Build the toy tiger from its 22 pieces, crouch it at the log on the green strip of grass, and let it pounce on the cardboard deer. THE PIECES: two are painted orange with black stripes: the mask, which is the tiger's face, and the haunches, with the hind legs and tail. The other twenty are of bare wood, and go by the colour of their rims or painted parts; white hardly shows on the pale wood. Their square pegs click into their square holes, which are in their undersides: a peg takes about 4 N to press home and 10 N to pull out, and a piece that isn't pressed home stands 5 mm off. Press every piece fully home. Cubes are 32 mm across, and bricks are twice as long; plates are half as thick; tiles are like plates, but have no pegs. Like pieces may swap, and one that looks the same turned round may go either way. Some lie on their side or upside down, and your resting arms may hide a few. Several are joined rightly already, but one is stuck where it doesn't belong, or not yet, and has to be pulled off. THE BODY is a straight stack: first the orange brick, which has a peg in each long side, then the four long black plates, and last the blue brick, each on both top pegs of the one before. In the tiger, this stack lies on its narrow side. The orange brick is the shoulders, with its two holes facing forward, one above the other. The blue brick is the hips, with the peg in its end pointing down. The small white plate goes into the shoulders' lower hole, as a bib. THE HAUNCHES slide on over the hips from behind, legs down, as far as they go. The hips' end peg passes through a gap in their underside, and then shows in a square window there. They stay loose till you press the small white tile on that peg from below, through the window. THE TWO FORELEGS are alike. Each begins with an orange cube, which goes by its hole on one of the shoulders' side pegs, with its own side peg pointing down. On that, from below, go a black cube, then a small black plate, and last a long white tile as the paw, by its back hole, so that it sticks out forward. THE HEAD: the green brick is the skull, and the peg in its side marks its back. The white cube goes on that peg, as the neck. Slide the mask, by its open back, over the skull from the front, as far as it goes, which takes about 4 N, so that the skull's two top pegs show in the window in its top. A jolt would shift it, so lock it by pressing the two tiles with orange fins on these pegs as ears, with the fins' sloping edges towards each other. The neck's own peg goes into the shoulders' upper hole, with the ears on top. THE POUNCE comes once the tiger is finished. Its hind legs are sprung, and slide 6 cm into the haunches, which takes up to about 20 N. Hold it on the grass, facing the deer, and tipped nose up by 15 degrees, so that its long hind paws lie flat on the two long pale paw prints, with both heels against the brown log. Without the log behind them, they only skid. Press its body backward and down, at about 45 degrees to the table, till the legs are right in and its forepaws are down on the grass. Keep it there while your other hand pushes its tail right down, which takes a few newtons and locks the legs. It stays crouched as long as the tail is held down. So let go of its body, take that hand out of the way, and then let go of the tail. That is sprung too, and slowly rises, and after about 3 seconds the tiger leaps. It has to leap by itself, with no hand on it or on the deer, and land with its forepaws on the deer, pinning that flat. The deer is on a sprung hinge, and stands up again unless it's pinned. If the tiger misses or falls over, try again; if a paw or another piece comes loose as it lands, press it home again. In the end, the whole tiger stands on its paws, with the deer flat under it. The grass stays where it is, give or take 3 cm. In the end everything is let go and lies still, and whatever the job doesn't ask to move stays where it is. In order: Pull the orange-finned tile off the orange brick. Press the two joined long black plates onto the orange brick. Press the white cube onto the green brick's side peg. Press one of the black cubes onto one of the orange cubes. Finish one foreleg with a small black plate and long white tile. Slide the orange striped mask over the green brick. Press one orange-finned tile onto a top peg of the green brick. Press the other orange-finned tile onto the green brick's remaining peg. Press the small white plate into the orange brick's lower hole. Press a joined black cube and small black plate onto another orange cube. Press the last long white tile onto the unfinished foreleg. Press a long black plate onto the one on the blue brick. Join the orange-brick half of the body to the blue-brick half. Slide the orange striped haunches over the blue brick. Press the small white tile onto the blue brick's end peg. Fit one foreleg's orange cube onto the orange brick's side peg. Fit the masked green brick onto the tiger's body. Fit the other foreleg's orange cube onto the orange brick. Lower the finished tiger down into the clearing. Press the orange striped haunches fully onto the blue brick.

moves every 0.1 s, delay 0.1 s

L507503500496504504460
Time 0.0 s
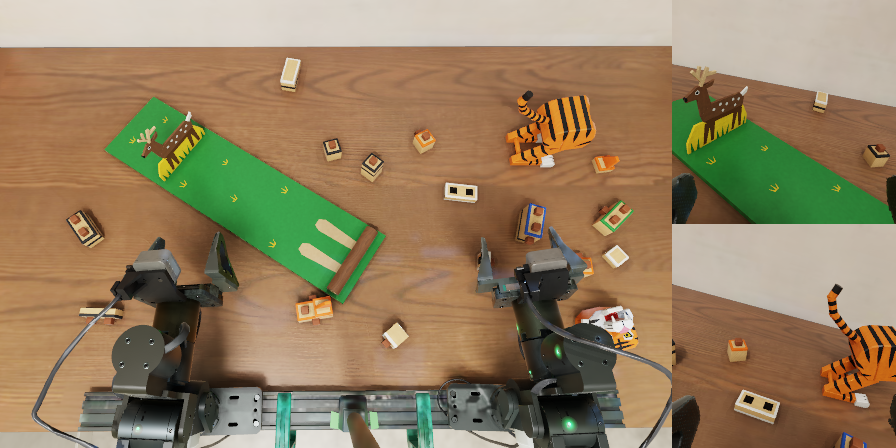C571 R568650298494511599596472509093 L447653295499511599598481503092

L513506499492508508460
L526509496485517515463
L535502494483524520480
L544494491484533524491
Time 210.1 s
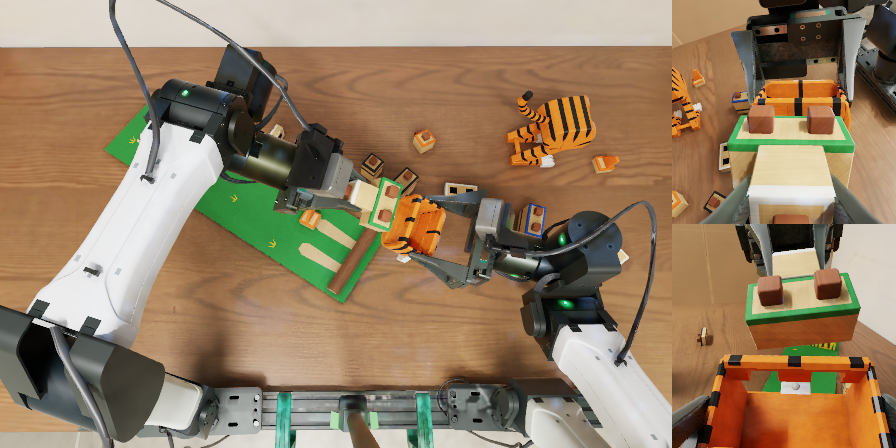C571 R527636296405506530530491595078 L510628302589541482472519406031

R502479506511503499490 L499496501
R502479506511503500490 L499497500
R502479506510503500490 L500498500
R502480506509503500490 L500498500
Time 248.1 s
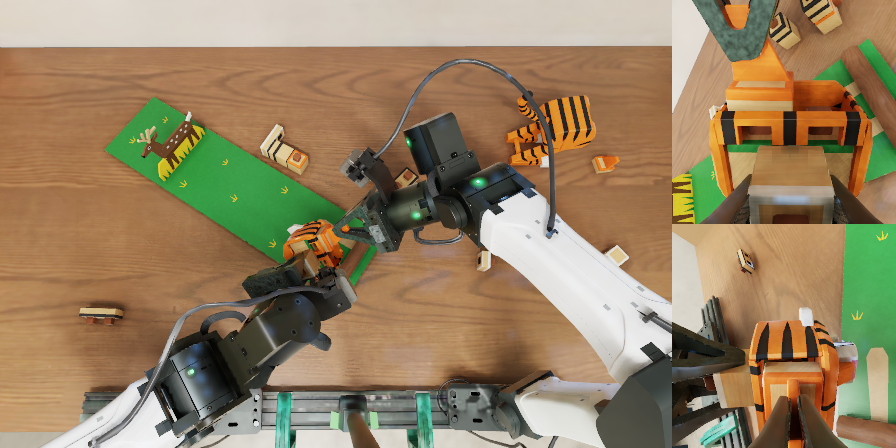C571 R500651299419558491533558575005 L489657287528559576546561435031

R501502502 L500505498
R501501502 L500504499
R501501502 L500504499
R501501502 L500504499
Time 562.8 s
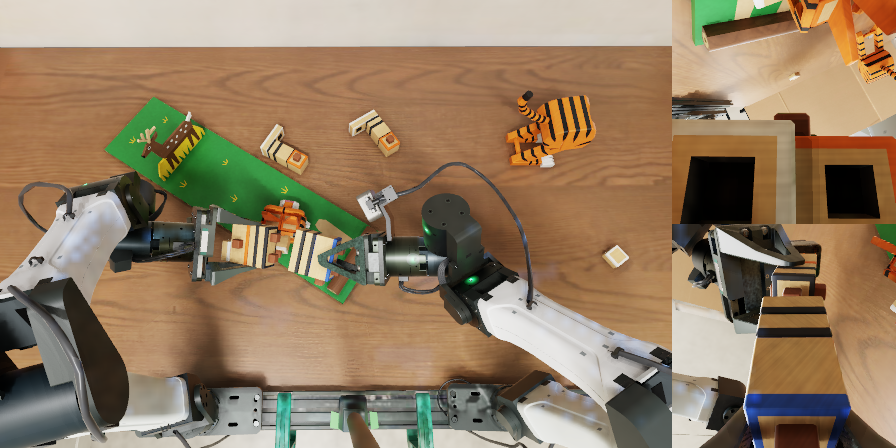C571 R495656289404527503526589539031 L472660294590542508511460591063

R498506498498498500490
R498505498498498500490
R496504498499498500490
R495504498499499501490
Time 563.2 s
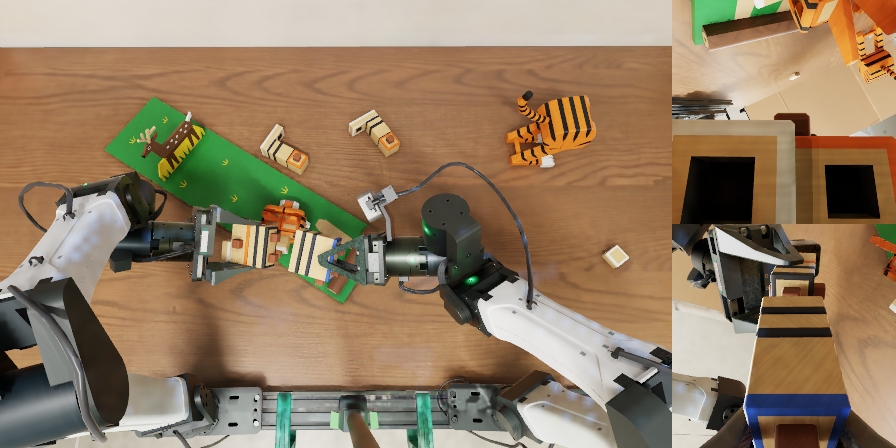C571 R495655289404526503525588539031 L472660294590542508511460591063

R492505498
R491510498498499500490
R491515500496499499490
R491515501496500498490
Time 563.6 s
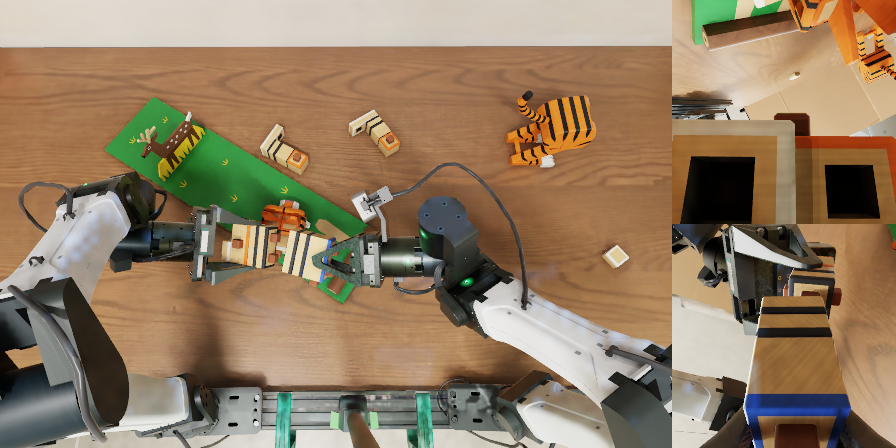C571 R492654289403523502522588543031 L472660294590542508511460591063

R492514502496500498490
R492510503497500499490
R492509504497500499490 L500499500
R491507504 L501499499500500499490
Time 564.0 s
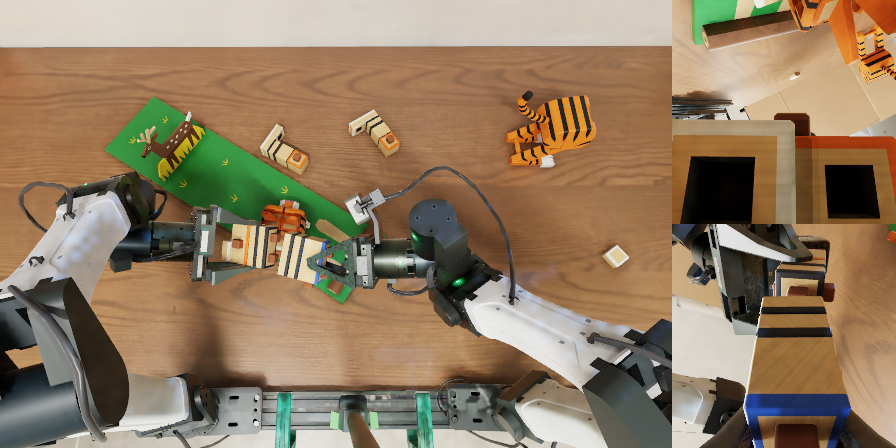C571 R491657289403525502523588541031 L472660294590542508511460591063

R492505505 L502498499
R493502506 L502498499501500498490
R494501506 L502499499
R494500505
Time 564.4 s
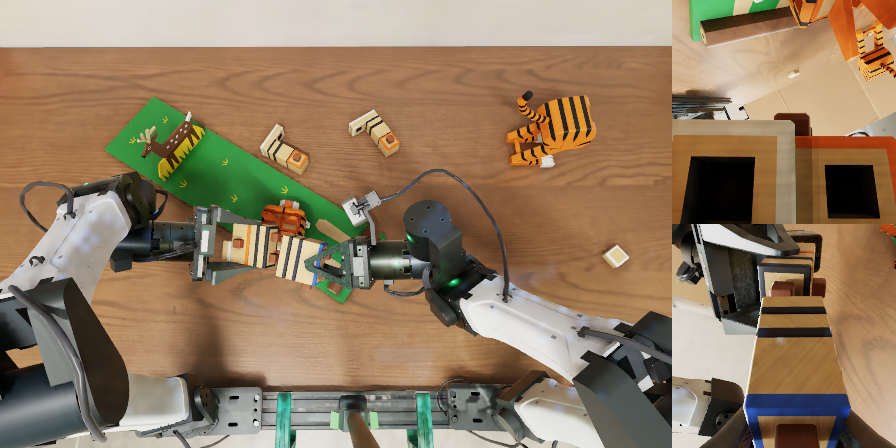C571 R490659288403526501524589539031 L472660294591541508510460591063

R494500505
R494500505
R494500505
R495500505
R495500505
R495500505
R495500505
R495500505
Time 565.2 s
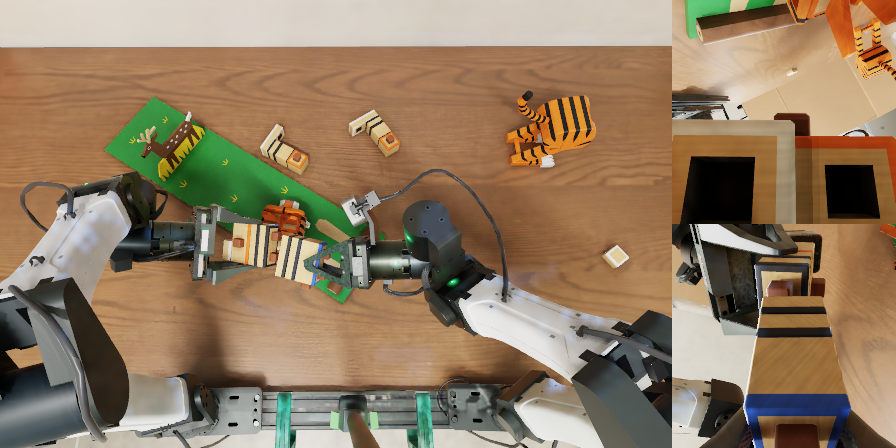C571 R490659289403526501524589540031 L472659294591540508510460591063

R496500503
R497498503 L501500498
R497497503 L501499498
R497497503 L501499498
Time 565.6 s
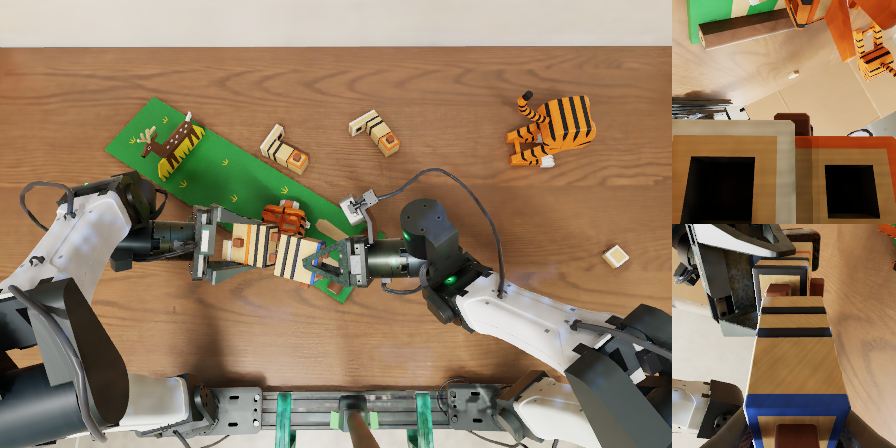C571 R489659289403526501524589539031 L472660294591541508511458590063

R499500501501501500490 L501498499
R501503499501502500490 L501497500
R499495504503503501490 L501501497498500500490
R498487508505503502490 L501504495497501501490
R497480512506503502490 L500508492496502502490
R496473515508504503490 L500511490495503503490
R495466517511504505490 L500514488494503504490
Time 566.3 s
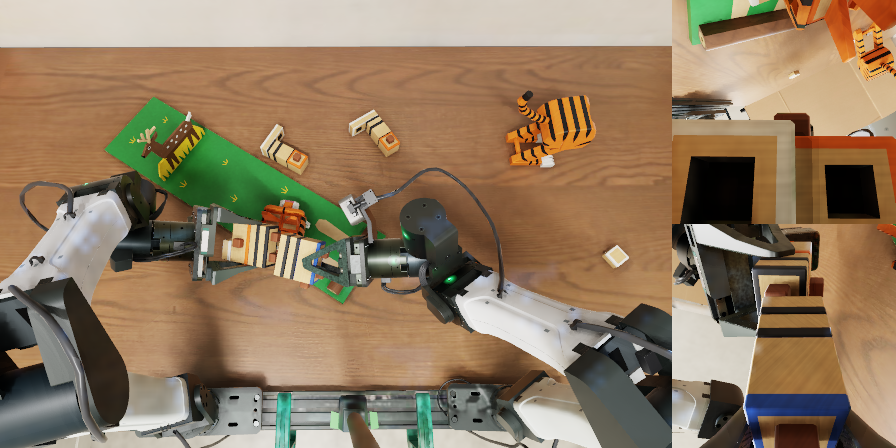C571 R489660289404526500525589538031 L472660294591542508511458590063

R494458518514504507490 L501516486493504504490
R494458517513503504490 L501515486493504504490
R494461514511502501490 L502513487493503503490
R495462512511501499490 L501513488494504504490
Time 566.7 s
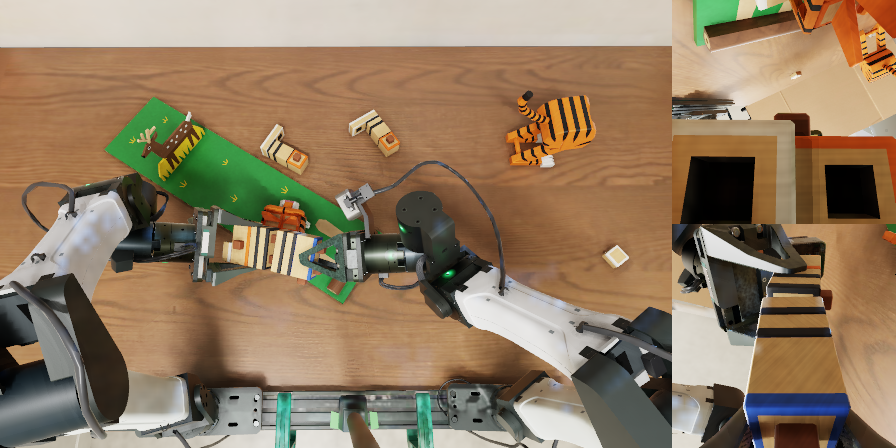C571 R488658290404528500526589537031 L472661294591542507511460591063

R494461513511501498490 L500513488495504505490
R494466512509501497490 L500509491496503504490
R494471510508500496490 L500506493498503503490
R494486506506501496490 L503497497500501499490
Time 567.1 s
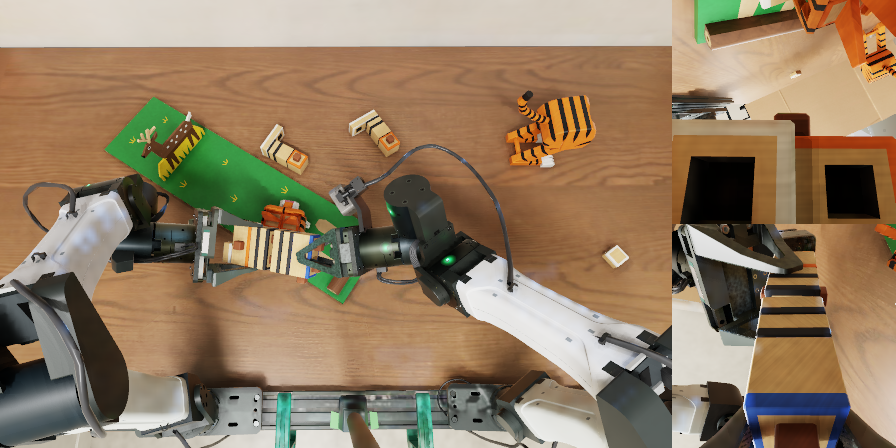C571 R487657290408538497535587535031 L472661293591541507511461591063

R494500503504501496490 L506487502503499495490
R494501503504501498490 L507486501503500495490
R494501503504501499490 L509486501502500494490
R492502504504501499490 L512482500502500492490
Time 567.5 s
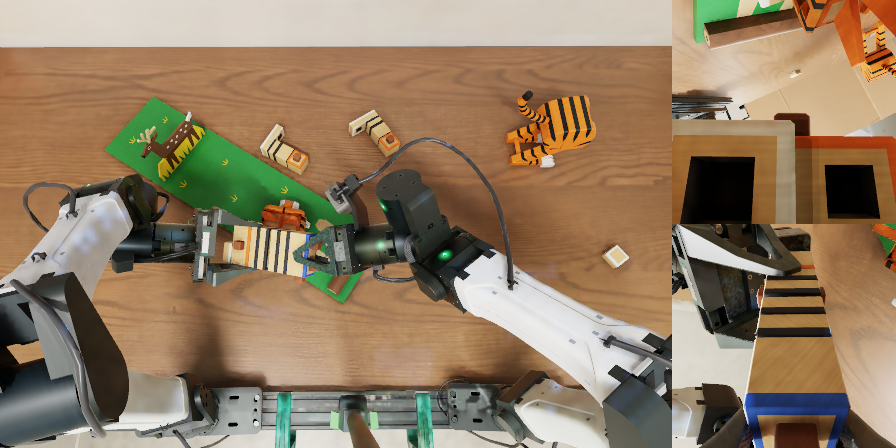C571 R487656291409542497538586535031 L472661293591541507511461591063

R490503505505502498490 L516478499501500490490
R489504506504502498490 L520475497501500488490
R487505506505502497490 L523472496501500485490
R488505506505502498490 L523471496500500485490
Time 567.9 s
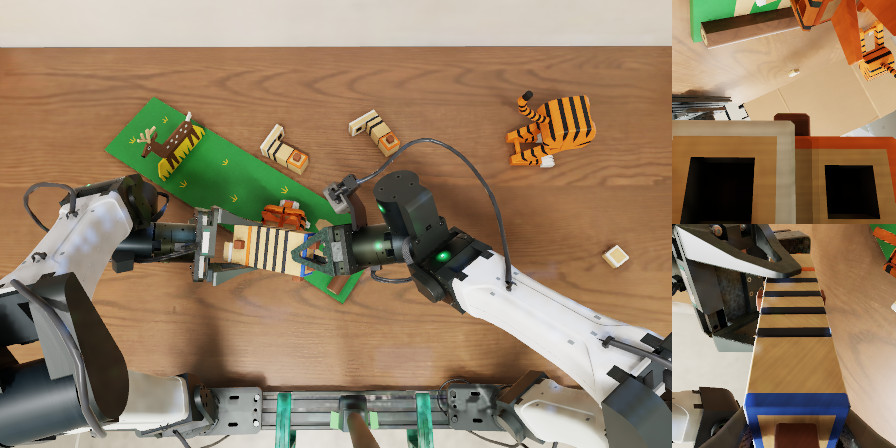C571 R486656291409542498539585536031 L472661294591540507510460591063

R488504506505502498490 L523471496501500485490
R492503504503501498490 L516479498501500490490
R495501503502500499490 L508486500502500494490
R498500502502499500490 L502492501502499499490
R500498500501499501490 L495498502502499503490
R501498500 L494499502502499503490
R502498499 L493500502502499504490
R502498500 L494500502502499504490
R502498499 L495500502502500504490
R502498499 L495500501502500504490
R502498499 L495499502502500504490
R502498499 L495500502502500504490
R502498499 L495500502502500504490
R501498499 L494500502502500504490
R501498498 L494499502502500504490
R501498498 L495499502502500504490
R501498498 L495500502502500504490
R501498498 L495500502502500504490
R501498498 L495500502502500504490
R501498498 L495500502502500504490
R501498498 L494500502502500504490
R501499498 L495499501502500504490
R501499498 L495500502502500504490
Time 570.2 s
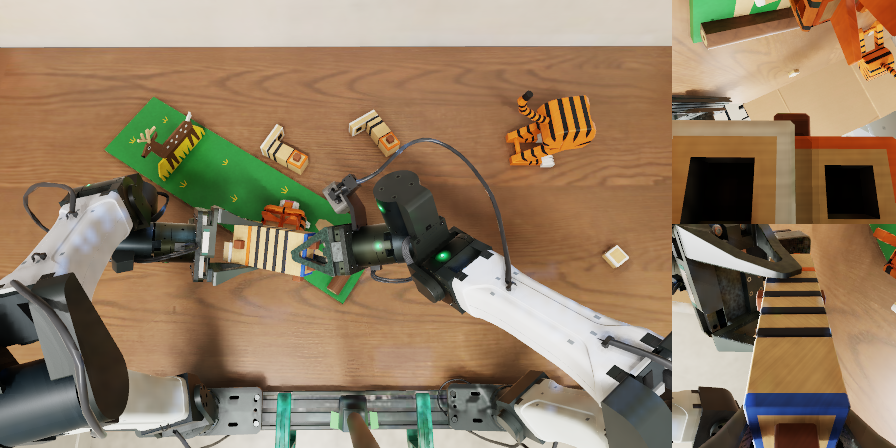C571 R486656291409542498539585536031 L472661294591540508510460591063

R501499498 L495500502501500503490
R501499498 L495500502501500503490
R501499498 L495500502501500503490
R501499498 L495500502501500503490
R501499498 L495500502501500503490
R501499498 L495500502501500503490
R501499498 L495500502501500503490
R501499498 L495500502501500503490
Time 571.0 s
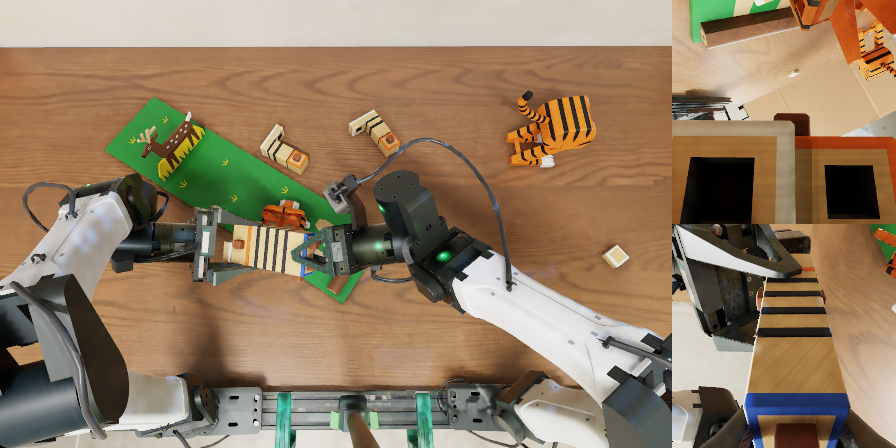C571 R486656291409542498539585537031 L472660294591540508510460591063

L495501502501500503490
L495501502501500503490
L495501502501500503490
R501500498499499500529 L495502502501500503490
R501500498499499500529 L495502502501500503490
R501500499499499500523 L496501502501500503490
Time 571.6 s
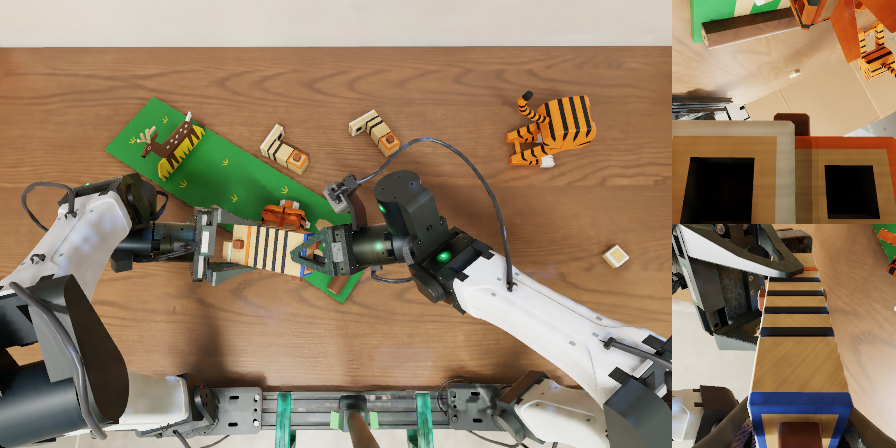C571 R486655291409541498537585538047 L472661293590542507511460591063

R501504501 L498498503
R501507503497502498500 L500495504
R501506503497502498500 L500495504502498499490
R501506503497502498500 L500495504502498498490
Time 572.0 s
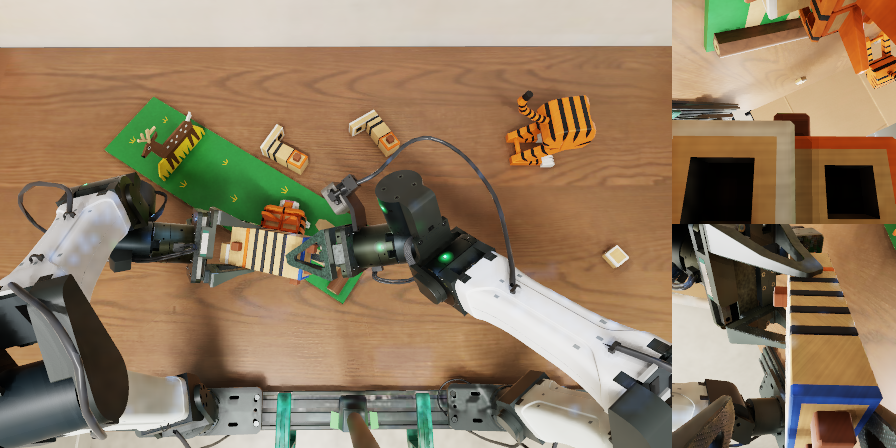C571 R486654290408540496536585539059 L471662293589545506513461591063

R501506503497502498500 L500495504
R511502504497502498500 L500495504
R521497504497502498500 L500495504
R539488510499505500500 L500495504501498498490
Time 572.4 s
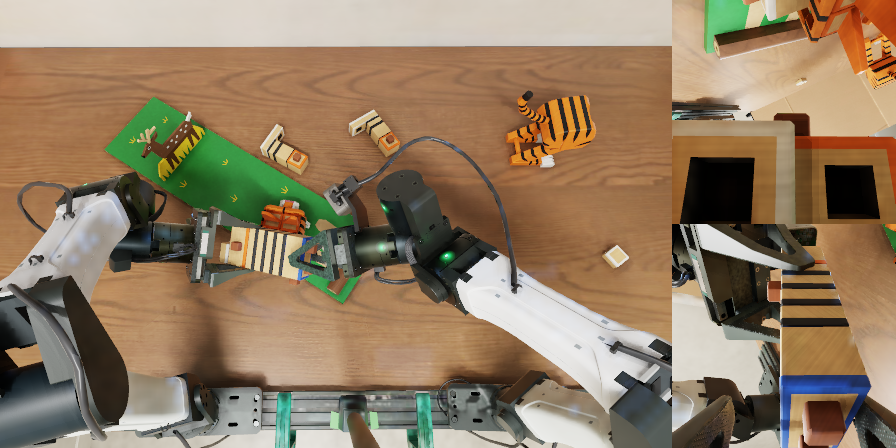C571 R488655290409542496537585537059 L471662293589545506514460591063

R551483514501507502500 L500495504501498498490
R562486520501513504500 L500495504501498498490
R567493522500516505500 L500494504502498497490
R571500520498520505533 L501494504502498497490
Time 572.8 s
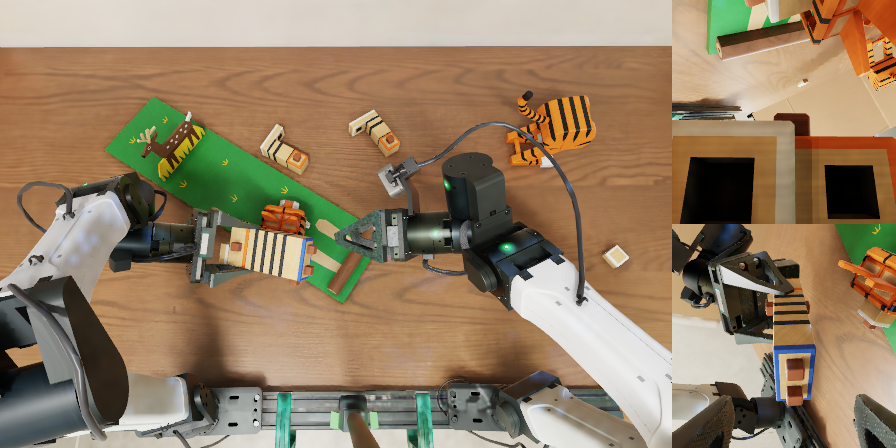C571 R509647298408538511539586532059 L471662293589546506514461591063

R572502517497522506533 L501494505502498497490
R572503518497524507516 L501494504502498497490
R571504521497525508500 L501494504502498497490
R569506526497526509500 L501494504501498497490
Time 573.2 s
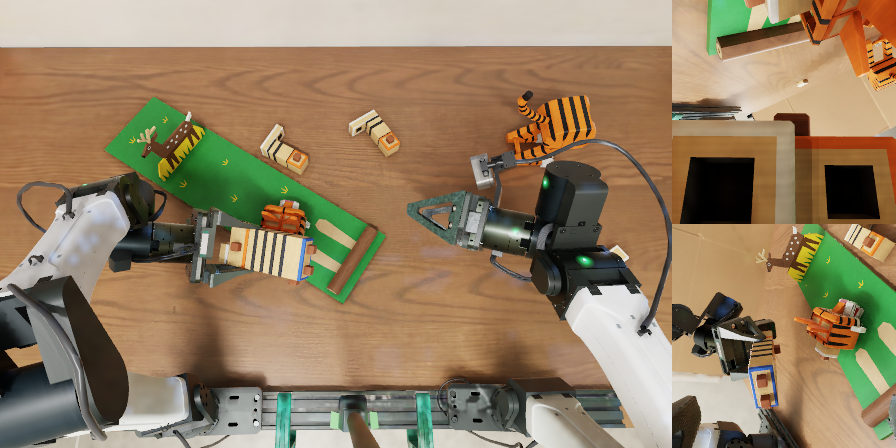C571 R533645305412531536541588524091 L471662293589546506514461591063

R568507529497526510500 L501494504501498497490
R569510527494526511500 L501494504502498497490
R571515525491527513500 L501494504502498497490
R572521524490526514500 L501494504501498497490
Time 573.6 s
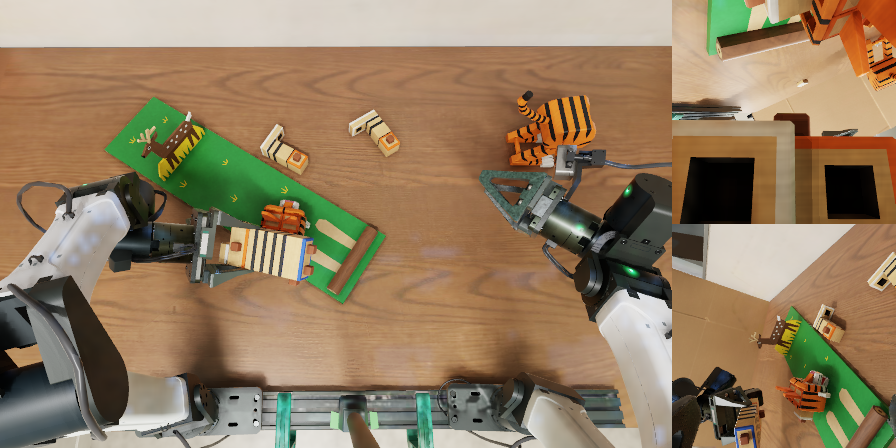C571 R561642317428520566542589519092 L471662293589546506514461591063

R572524525491524514500 L501494504501498497490
R569534528490521514500 L501494504502498497490
R567539531491520514500 L501494504502498497490
R566544531492519513500 L501494504501498497490
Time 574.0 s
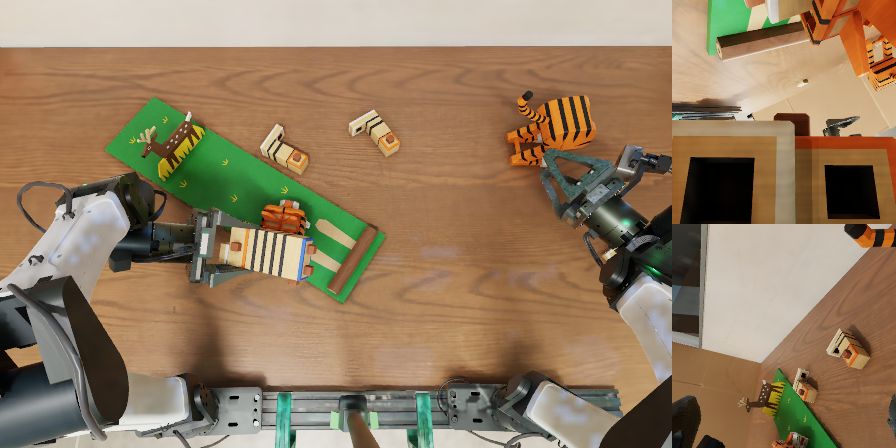C571 R582646325442514580539591512092 L471662293589546506514461591063

R569544532494519512500 L501494504501498497490
R567546528495519511500 L501494504502498497490
R564549523495518511500 L501494504502498497490
R556549516496517511500 L501494504501498497490
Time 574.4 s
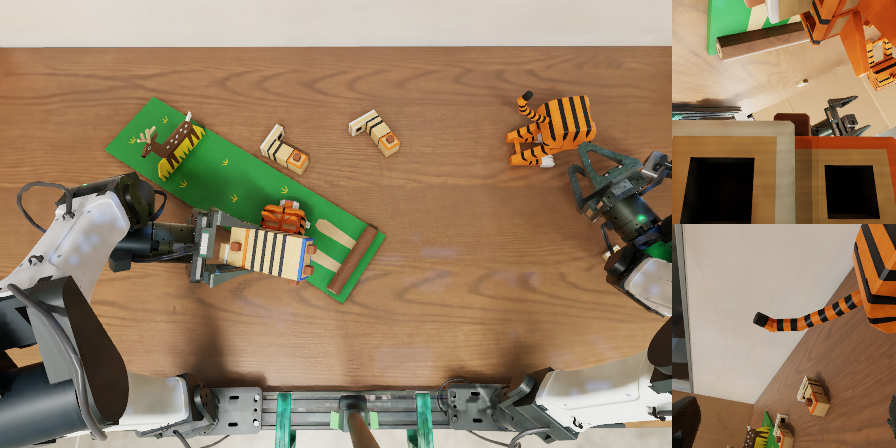C571 R604660334456510589535593507092 L471662293589546506514461591063

R550547512496516511500 L501494504501498497490
R535540516496513511500 L501494504501498497490
R523532521496511509500 L501494504502498497490
R513522523496508507500 L501494504502498497490
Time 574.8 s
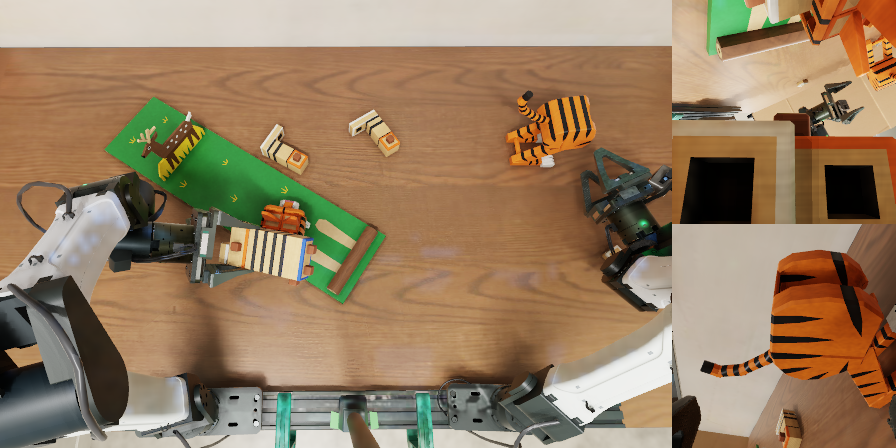C571 R614670337465508593532595504092 L471662293589546506514461591063

R507516522496507506500 L501494504501498497490
R503513517497505505500 L501494504501498497490
R504515510496505506500 L501494504502498497490
R505516506496505506500 L501494504502498497490
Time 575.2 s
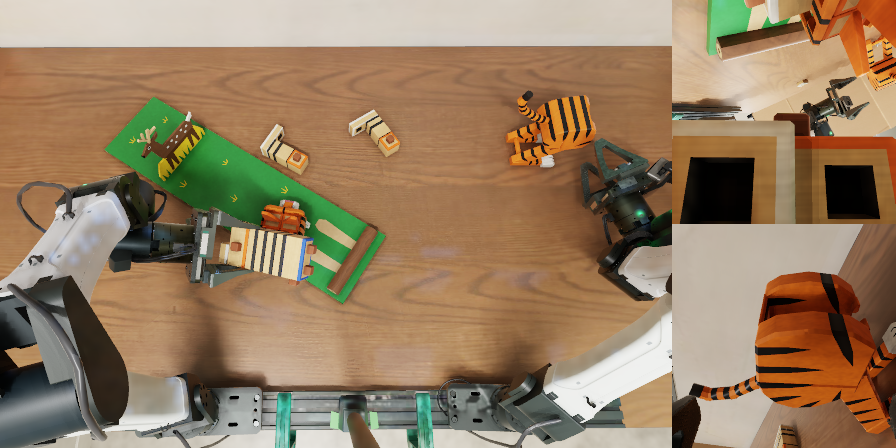C571 R616671342467507594531595504092 L471662293589546506514461591063

R505515505496504505500 L501494504501498497490
R504515505496504505500 L501494504501498497490
R504515505496504505500 L501494504502498497490
R504515505496504505500 L501494504502498497490
R504515505496504505500 L501494504501498497490
R504515505496503505500 L501494504501498497490
R504515505496503505500 L501494504502498497490
R504515505497503505500 L501494504502498497490
R504515505496504505500 L501494504501498497490
R504515505496504505500 L501494504501498497490
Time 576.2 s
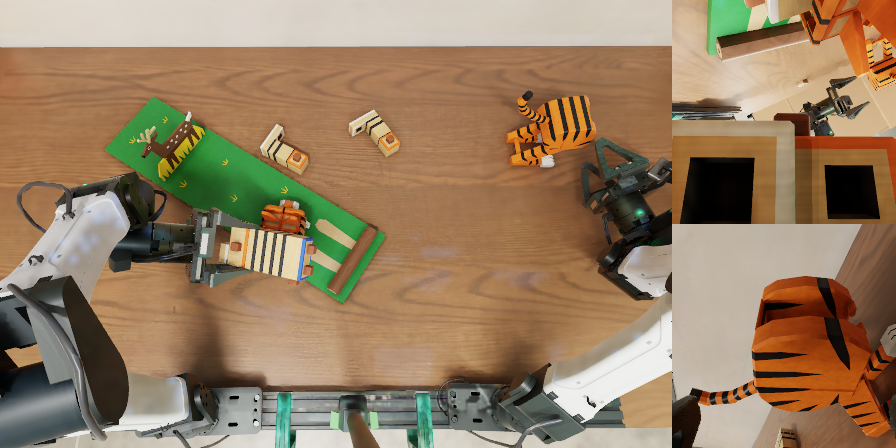C571 R616671342468507595530595503092 L471662293589546506514461591063

R504514505496504504500 L501494504501498497490
R503514504496503504500 L501494504502498497490
R503514504497503504500 L501494504501498497490
R503513505497503504500 L501494504501498497490
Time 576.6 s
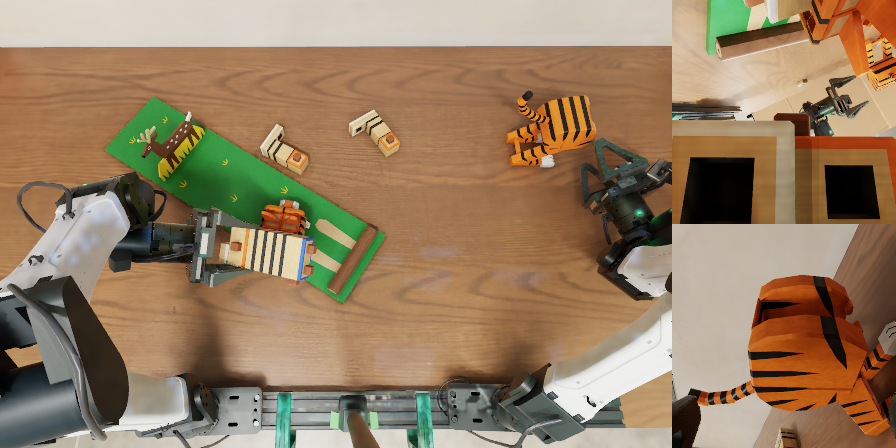C571 R616671342468507595530595502092 L471662293589545506514460591063

R504513505497504504500 L501494504501498497490
R504514505497504504500 L501494504501498497490
R503514505497504504500 L501495504501498497490
R503514504497503504500 L501495504501498498490
R503514504496503505500 L500495504501498498490
R503515504496503505500 L501495503501498498490
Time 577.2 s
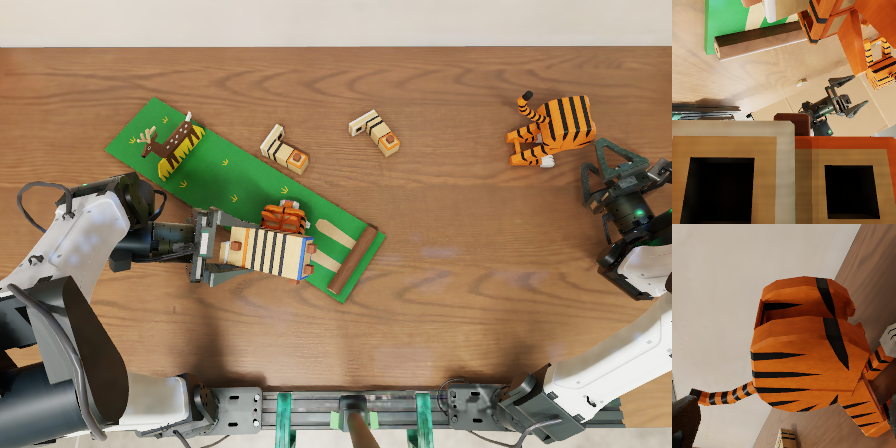C571 R616671342468507595530595503092 L471662293589545506514460591063

R503514505496504504500 L501495503501498497490
R504514505496504504500 L501495503501498497490
R503514504497504504500 L501495503501499497490
R503513504497503504500 L501495503
R503514504497503504500 L501495503
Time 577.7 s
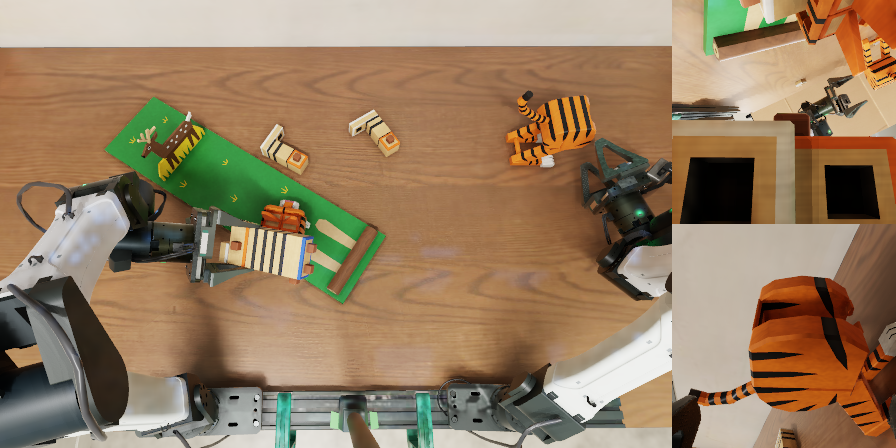C571 R616671342468507595530595503092 L471662293589545507514460591063

R503514504496503505500 L501495502
R503515504496503505500 L501495502
R503514504496504505500 L501496502
R503514505496504504500 L500497502
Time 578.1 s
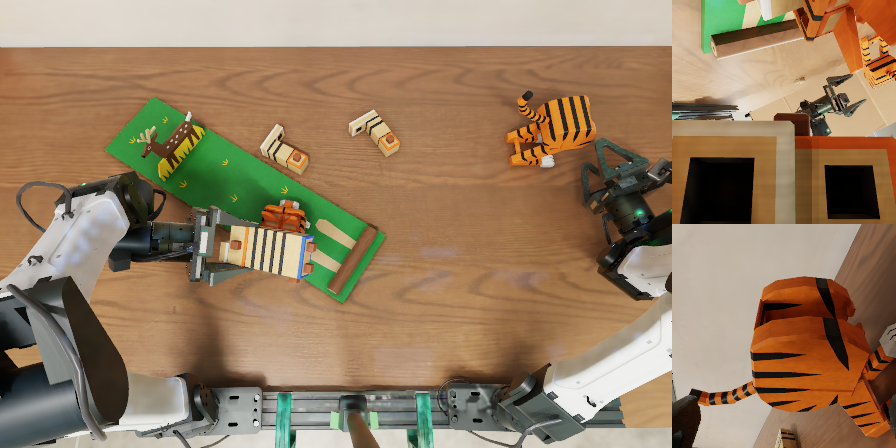C571 R616671342468507595530595503092 L471661294589545507513460591063

R503514504496504504500 L500497502
R503514504496503504500 L500497502
R503514504497503504500 L501497502
R503513504497503504500 L501498502
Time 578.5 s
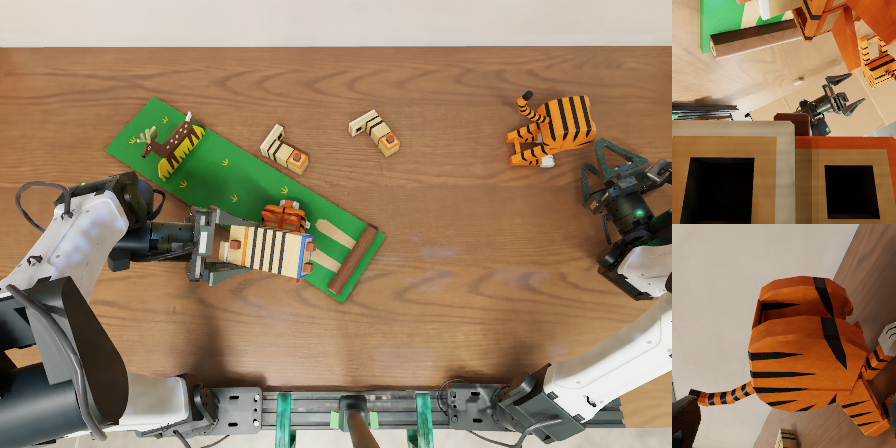C571 R616671342468507595530595502092 L471661294589544507513459590063

R503513504497503504500 L501498502
R503514505497504504500 L501498502
R503514504497504504500 L501498502
R503514504497503504500 L501498502
R503515504496503505500 L501498501
R503515504496503505500
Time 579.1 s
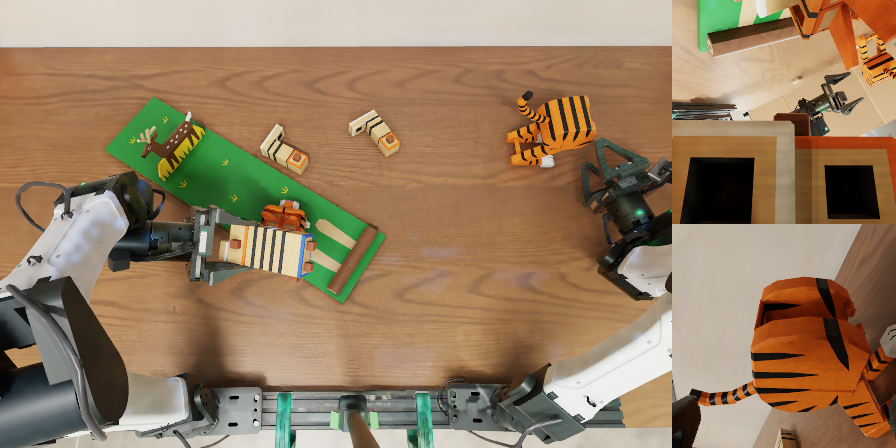C571 R616671342468507595530595503092 L471661294590544508512459590063

R503514504496503505500
R503515504496504505500
R503514504496504505500
R503515504496503505500
R503514504496503505500
R503514504496503505500
R503514504496504504500
R503514504496504504500
R503514504497504504500
R503514504497503504500
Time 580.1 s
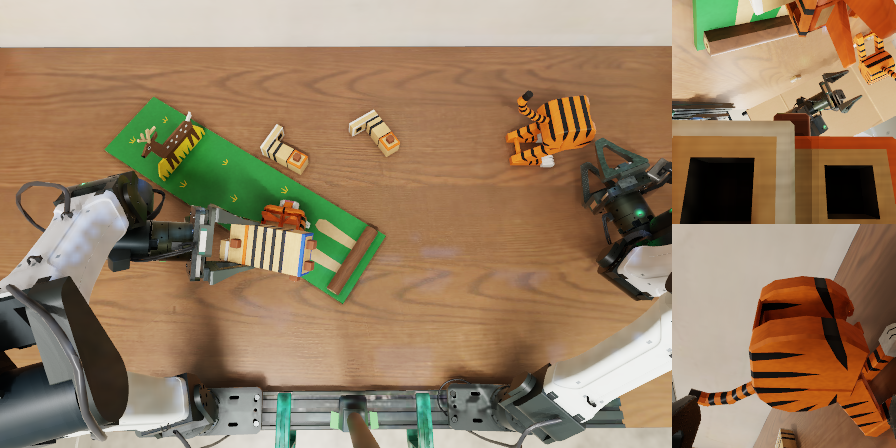C571 R616671342468507595530595503092 L471660294590543508512459590063

R503514504497503504500
R503515504496503505500
R503515504496503505500
R503515504496503505500
R503514504496504505500
R500513513498504503500
R496511522499504502500
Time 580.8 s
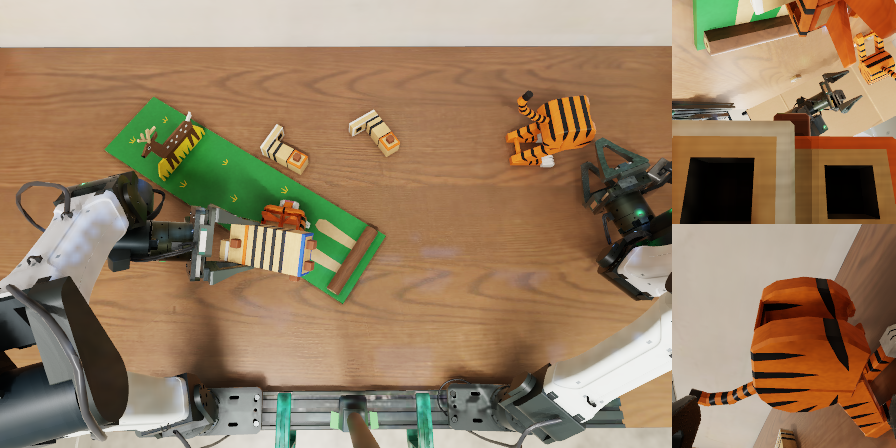C571 R616671343468507595530595503092 L471660294590543508512459590063

R494511531499504502500
R494513534498505503500
R499515529497506504500
R501517524496506505500
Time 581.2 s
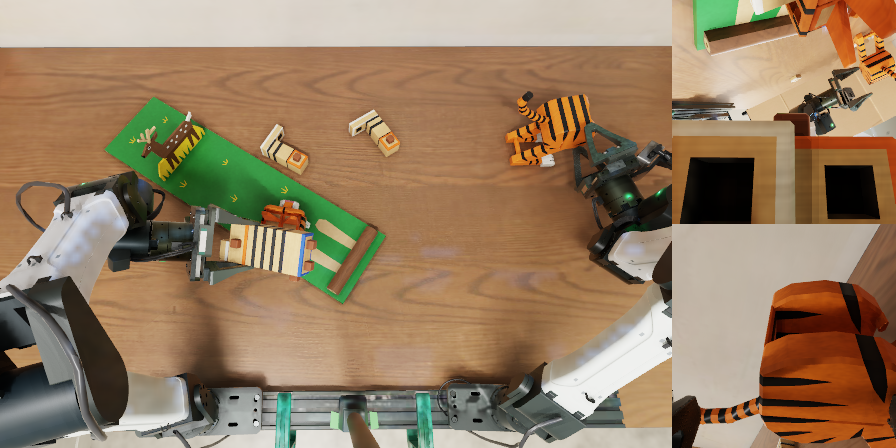C571 R612669351467505594533594507092 L471660294590543508512459590063

R504517516496506505500
R504517511496505505500
R504518507495504505500
R503518506495504505500
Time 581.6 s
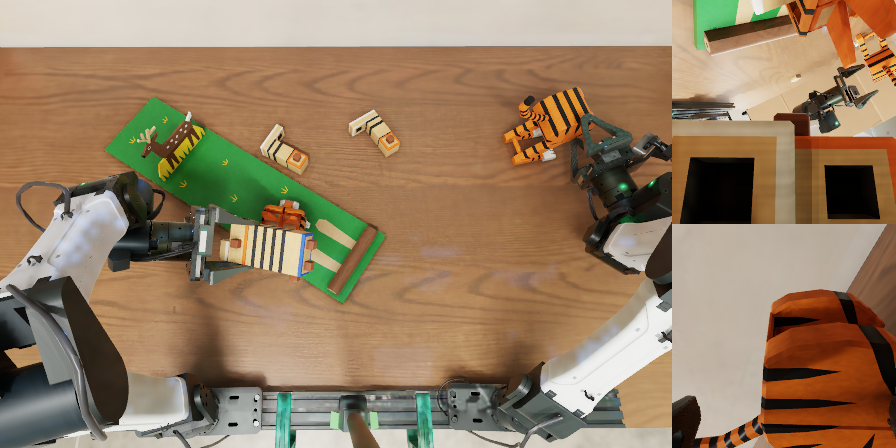C571 R612670354469505595533594506092 L471660294590543508512459590063

R503517506496504505500
R503516506496504505500
R503516505496503505500
R502516505496503505500
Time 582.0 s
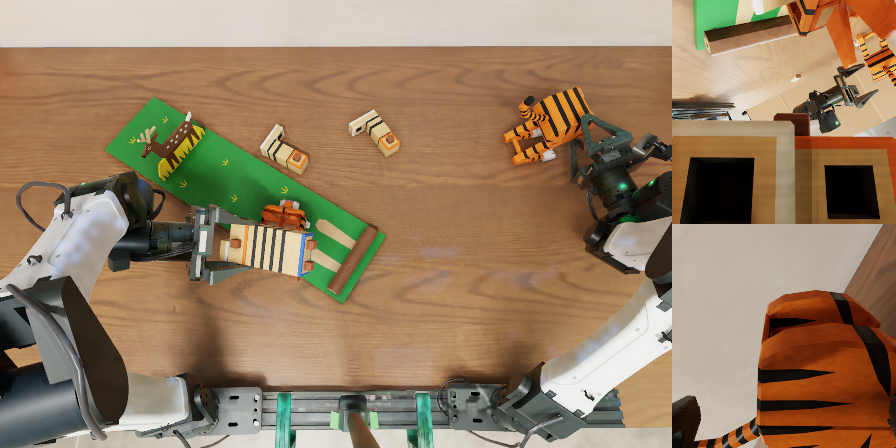C571 R612670354469506595533594505092 L471661294590543508512459590063

R502516505496503505500
R503516505496503505500
R503516505496503505500
R502516505497503504500
R503516505496503504500
R503516505496503505500
R503516505497503504500
R503515505497504504500
R503516505497504504500
R503515505496503504500
R502516505496503505500
R502515505496503504500
R503515505497503504500
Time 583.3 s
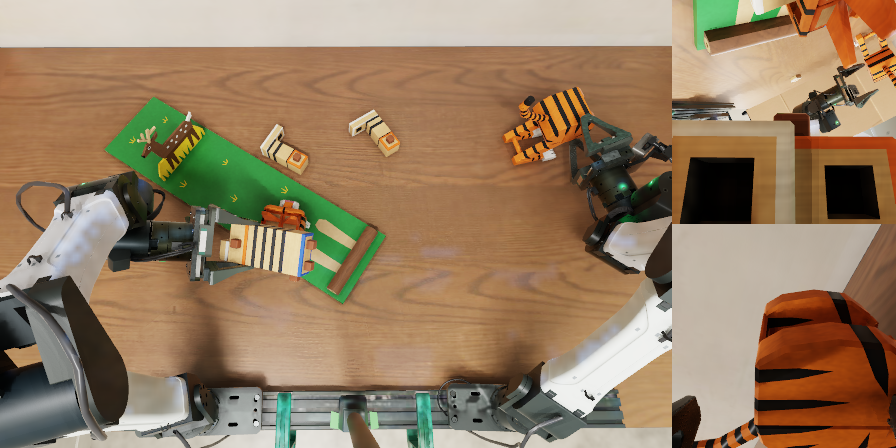C571 R612670354469506595533594505092 L471661294590543508512459590063

R503515505497503504500
R503515505497503504500
R503515505497503504500
R503515505497503504500
R503515505497504504500
R503515505497504504500
R502513504497503504500
R502509504498502503500
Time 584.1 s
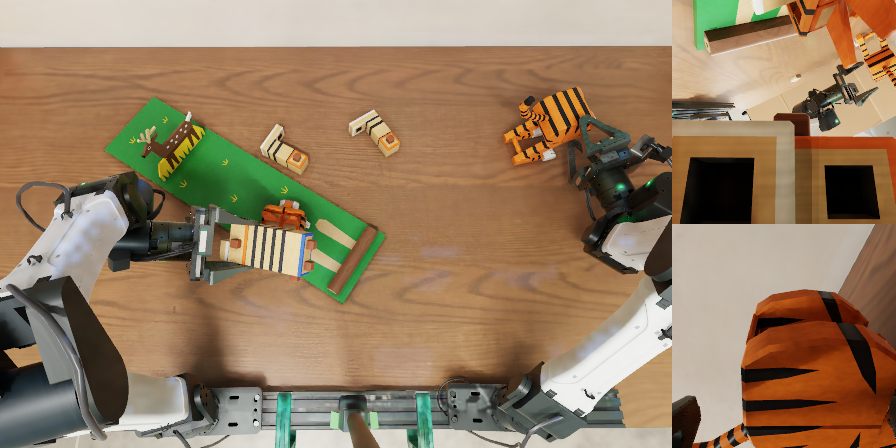C571 R613672355470506595531595504092 L471661294590543508512459590063

R501509504498502503500
R501509504498502503500
R501509504498502503500
R501509503498502503500
R501509503498502503500
R501508503498502502500
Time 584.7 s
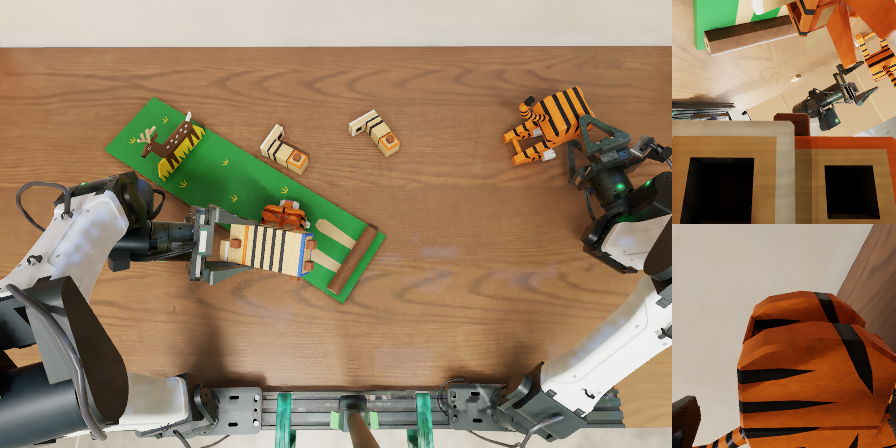C571 R613672355470506595531595503092 L471661294590543508512459590063

R501506502
R501506502
R501506502
R501506502
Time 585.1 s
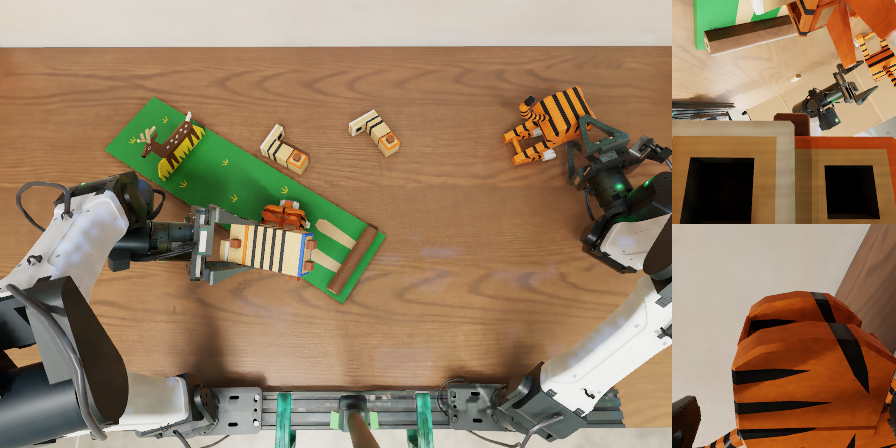C571 R613673355471507595530595503092 L471661294590543508512459590063

R501506502
R501506502
R501506502
R500505501
R500503501
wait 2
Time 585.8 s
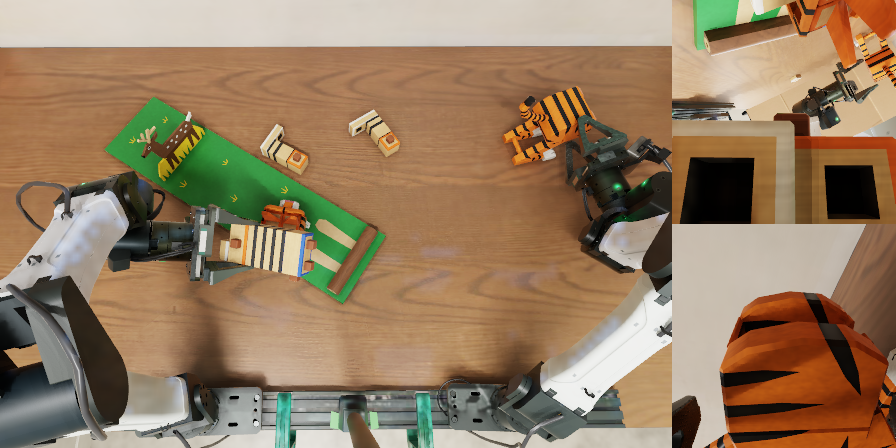C571 R613674355472507596530595502092 L471661294590543508512459590063

hold
R502501503499492501500
R504501506499484500500
R504499505500479500500
R504497499502479498500
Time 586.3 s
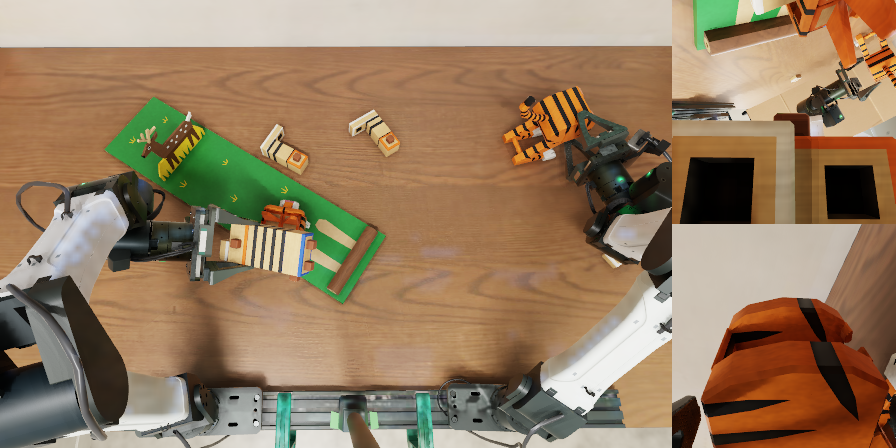C571 R613675359464509593527596501092 L471661294590543508512459590063

R500497497503484498500
R495498498503490498500
R494501499501494499500
R495501500501496499500
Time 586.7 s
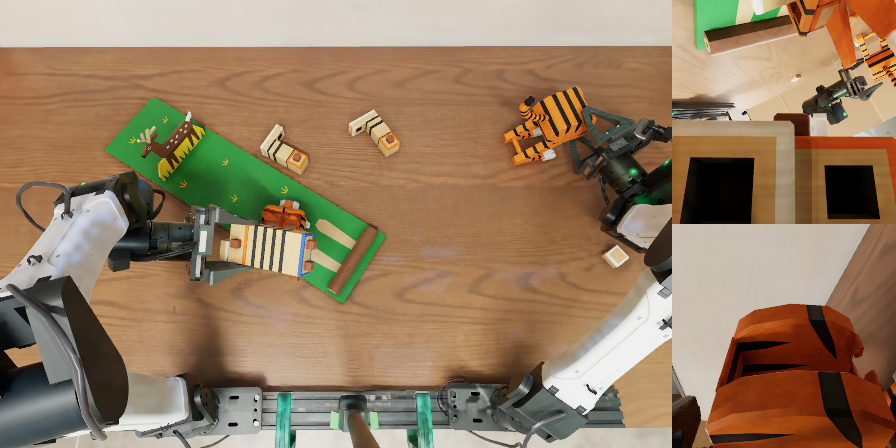C571 R614674360453507588527596506092 L471661294590543508512459590063

R497501501501497498500
R497501500
R497501500
R497501499
